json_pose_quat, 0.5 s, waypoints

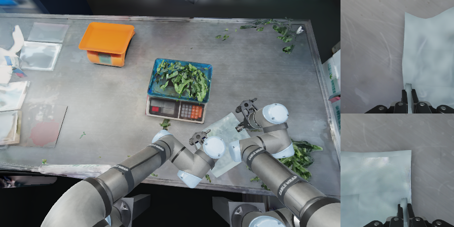R 449 -316 20, 15 9 -99, 54 -84 0, 9. L 278 -117 19, 0 0 -100, 54 -84 -1, 9. Camera 169 -7 942, 35 7 -93, 3 -100 -6
{"right": {"position": [0.449, -0.316, 0.020], "rotation": [0.022, -0.956, -0.279, -0.084], "gripper": 0.009}, "left": {"position": [0.278, -0.117, 0.019], "rotation": [0.003, -0.960, -0.279, 0.002], "gripper": 0.009}}

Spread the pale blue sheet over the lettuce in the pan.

{"right": {"position": [0.448, -0.316, 0.020], "gripper": 0.000}, "left": {"position": [0.278, -0.117, 0.018], "gripper": 0.000}}
